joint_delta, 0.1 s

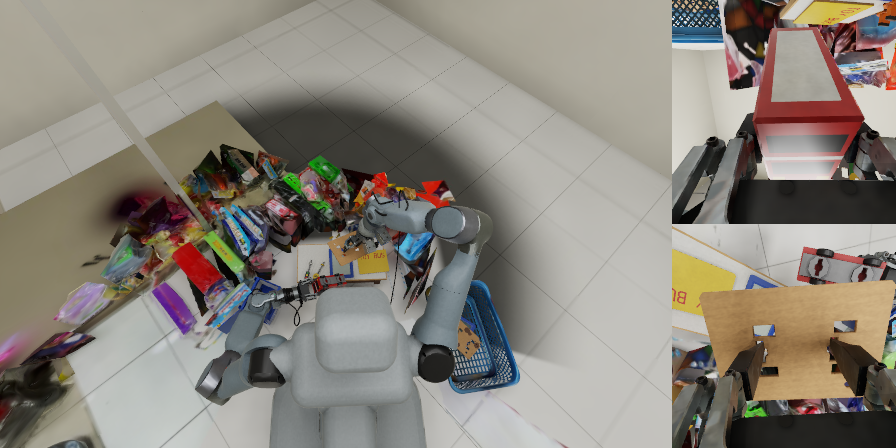R joints -117 -75 57 94 -31 38 8, 458 -38 401, -5 34 -94, -49 81 32, 62. L joints 72 -52 -10 -83 151 24 -58, 348 72 267, 28 -96 -10, 96 28 -1, 50. Camera -85 35 1647, 47 -1 -88, -3 -100 -1

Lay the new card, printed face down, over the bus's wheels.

R505503500511548494487459 L500500500500500500500458
